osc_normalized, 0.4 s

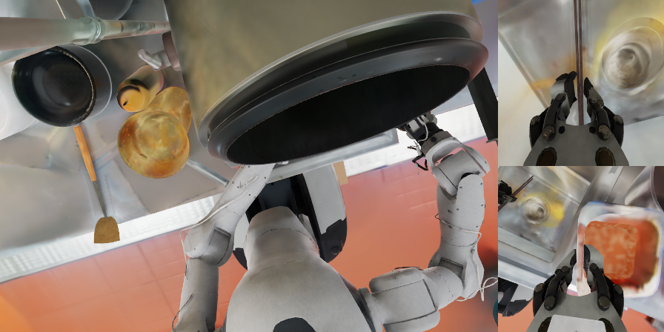R 331 -421 102, 60 19 -78, 46 -88 14, 13. L 397 -90 -116, 39 -14 -91, -34 -94 0, 12. Camera 636 -83 1059, -35 10 -93, -30 -95 1

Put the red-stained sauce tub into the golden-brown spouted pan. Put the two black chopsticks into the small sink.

[0.000, 0.000, 0.000, 0.000, 0.000, 0.000, 1.00, -0.002, 0.001, 0.000, 0.011, 0.001, 0.003, 0.47]
